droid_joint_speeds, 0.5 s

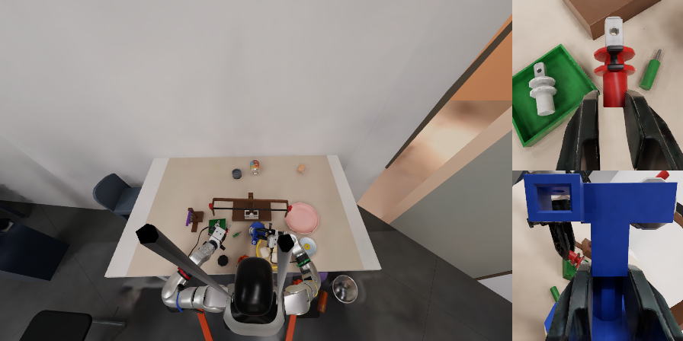R joints -35 -35 24 2 19 -27 52, 278 15 163, 14 99 0, 74 -11 66, 20. L joints -6 72 -7 -32 -64 38 7, 302 179 66, 73 -31 -61, -47 -87 -13, 16. Camera -71 -6 1077, 63 2 -78, 3 -100 0

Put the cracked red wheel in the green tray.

[0.00, 0.00, 0.00, 0.00, 0.00, 0.00, 0.00, 1.00, -0.48, -0.35, -0.17, 0.36, -0.57, 0.44, 0.85, 1.00]
